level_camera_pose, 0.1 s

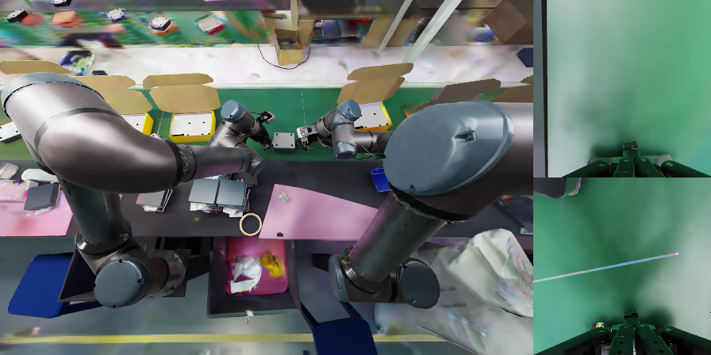R 145 742 479, -47 87 14, -22 4 -98, 0. L 18 739 478, 46 88 14, -21 -5 98, 0. Camera 753, 0 93 37, 100 0 0
R536685370453587514478504402000 L505685369546588514479495598000

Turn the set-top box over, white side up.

R538685370453587514478504402040 L502684370547587514479495598000
